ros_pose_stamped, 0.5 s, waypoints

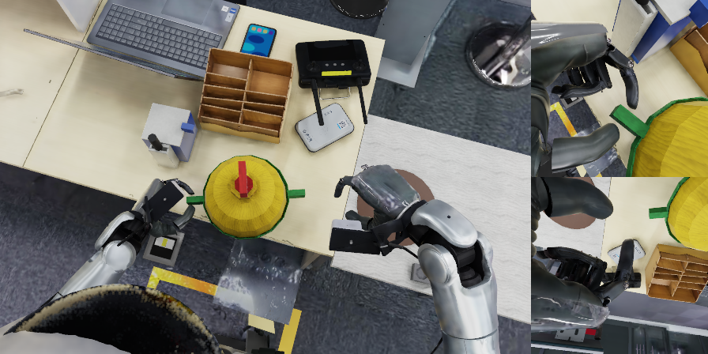R 361 -179 249, -13 36 -93, 69 70 17, 31, tips 67 128 80, 21 159 113, 8 114 53, -11 115 52, -33 111 53. L 327 133 88, 28 -82 -49, -94 -33 0, 25, tips 46 -113 92, 15 -139 115, -6 -101 57, -21 -103 55, -45 -99 55. Camera 157 -85 1002, 28 7 -96, 26 -97 0
right_pose: {position: {x: 0.3614, y: -0.1793, z: 0.2486}, orientation: {x: -0.356, y: -0.914, z: -0.145, w: 0.128}}
right_gripper: {position: 0.0308}
right_thumb: {thumb_x: 0.0668, thumb_y: 0.1276, thumb_z: 0.0801}
right_index: {index_x: 0.0206, index_y: 0.1585, index_z: 0.1131}
right_middle: {middle_x: 0.0081, middle_y: 0.1136, middle_z: 0.0534}
right_ring: {ring_x: -0.0113, ring_y: 0.1146, ring_z: 0.0521}
right_little: {little_x: -0.0335, little_y: 0.1108, little_z: 0.0525}
left_pose: {position: {x: 0.3265, y: 0.1330, z: 0.0879}, orientation: {x: 0.704, y: -0.501, z: 0.409, w: 0.293}}
left_gripper: {position: 0.0246}
left_thumb: {thumb_x: 0.0457, thumb_y: -0.1129, thumb_z: 0.0924}
left_index: {index_x: 0.0152, index_y: -0.1389, index_z: 0.1145}
left_middle: {middle_x: -0.0060, middle_y: -0.1007, middle_z: 0.0574}
left_ring: {ring_x: -0.0211, ring_y: -0.1032, ring_z: 0.0555}
left_little: {little_x: -0.0447, little_y: -0.0993, little_z: 0.0554}

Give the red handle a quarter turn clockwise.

right_pose: {position: {x: 0.3616, y: -0.1797, z: 0.2486}, orientation: {x: -0.357, y: -0.914, z: -0.144, w: 0.128}}
right_gripper: {position: 0.0350}
right_thumb: {thumb_x: 0.0666, thumb_y: 0.1278, thumb_z: 0.0798}
right_index: {index_x: 0.0207, index_y: 0.1579, index_z: 0.1130}
left_pose: {position: {x: 0.3281, y: 0.1315, z: 0.0844}, orientation: {x: 0.706, y: -0.501, z: 0.407, w: 0.290}}
left_gripper: {position: 0.0250}
left_thumb: {thumb_x: 0.0453, thumb_y: -0.1133, thumb_z: 0.0917}
